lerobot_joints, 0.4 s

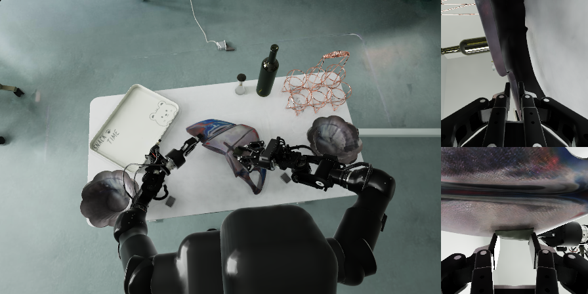R joints 55 -31 -3 87 -106 -4 2, 389 -37 112, 43 75 -50, -83 55 12, 38. L joints -28 11 -45 -39 70 -26 -35, 477 119 75, 67 -72 -19, -3 23 -97, 15. Camera 74 49 1166, 31 -1 -95, -8 -100 -1
{"right_j1.pos": 54.8, "right_j2.pos": -30.7, "right_j3.pos": -2.7, "right_j4.pos": 87.1, "right_j5.pos": -105.6, "right_j6.pos": -4.3, "right_j7.pos": 2.2, "right_grip.pos": 43, "left_j1.pos": -28.1, "left_j2.pos": 10.5, "left_j3.pos": -45.0, "left_j4.pos": -39.0, "left_j5.pos": 70.1, "left_j6.pos": -26.1, "left_j7.pos": -34.7, "left_grip.pos": 17}

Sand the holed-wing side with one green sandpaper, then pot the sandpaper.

{"right_j1.pos": 58.1, "right_j2.pos": -29.7, "right_j3.pos": -4.4, "right_j4.pos": 91.5, "right_j5.pos": -108.9, "right_j6.pos": 0.2, "right_j7.pos": -1.6, "right_grip.pos": 0, "left_j1.pos": -28.1, "left_j2.pos": 10.5, "left_j3.pos": -44.3, "left_j4.pos": -38.3, "left_j5.pos": 70.9, "left_j6.pos": -26.0, "left_j7.pos": -34.5, "left_grip.pos": 0}
